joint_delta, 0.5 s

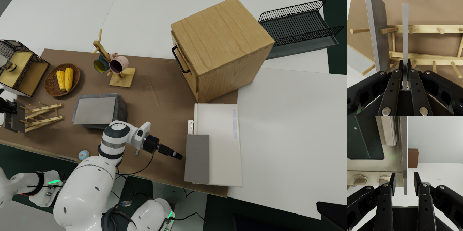R joints 59 -7 -33 -146 -57 65 58, 306 -490 207, -22 -98 -5, -1 -5 100, 34. L joints -37 -32 40 -138 35 101 -39, 370 538 168, -12 24 -96, 48 -84 -27, 9. Camera 255 -583 921, 30 20 -93, 20 -97 -15

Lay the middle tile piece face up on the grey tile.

R510368504523553527424499 L471474431585467406517491
